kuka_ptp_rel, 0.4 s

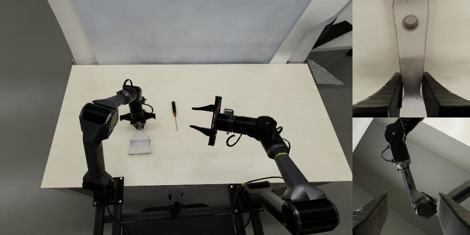R joints 6 64 -38 87 64 42, 208 -51 322, 25 94 -24, -87 10 -49, 53. L joints -16 119 -71 -5 59 -17, 306 192 19, -21 -2 -98, 12 -99 0, 22. Camera -119 13 953, 46 0 -89, 4 -100 2

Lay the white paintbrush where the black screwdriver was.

R: GRIP(53.8)
L: PTP_REL {A1 -0.02, A2 0.08, A3 -0.17, A4 0.00, A5 0.11, A6 -0.02}
L: GRIP(0.0)
